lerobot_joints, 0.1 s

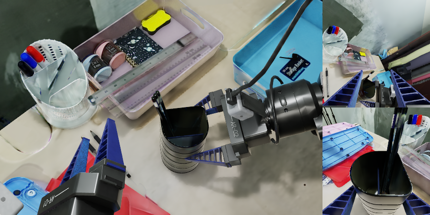R joints 13 -56 29 -119 50 -4 -9, 323 -143 89, 70 63 -33, 67 -74 -1, 78. L joints -15 46 -18 -131 70 32 60, 383 -1 298, 52 -84 -15, -47 -43 77, 59. Camera 211 104 724, 26 -38 -89, -83 -56 0
{"right_j1.pos": 12.7, "right_j2.pos": -56.4, "right_j3.pos": 29.4, "right_j4.pos": -118.7, "right_j5.pos": 49.7, "right_j6.pos": -3.8, "right_j7.pos": -8.9, "right_grip.pos": 75, "left_j1.pos": -14.8, "left_j2.pos": 45.8, "left_j3.pos": -18.5, "left_j4.pos": -130.6, "left_j5.pos": 70.2, "left_j6.pos": 32.1, "left_j7.pos": 59.9, "left_grip.pos": 57}

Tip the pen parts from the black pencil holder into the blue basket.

{"right_j1.pos": 12.7, "right_j2.pos": -56.3, "right_j3.pos": 29.4, "right_j4.pos": -118.7, "right_j5.pos": 49.7, "right_j6.pos": -3.8, "right_j7.pos": -8.9, "right_grip.pos": 42, "left_j1.pos": -14.8, "left_j2.pos": 45.8, "left_j3.pos": -18.5, "left_j4.pos": -130.6, "left_j5.pos": 70.2, "left_j6.pos": 32.1, "left_j7.pos": 60.0, "left_grip.pos": 58}
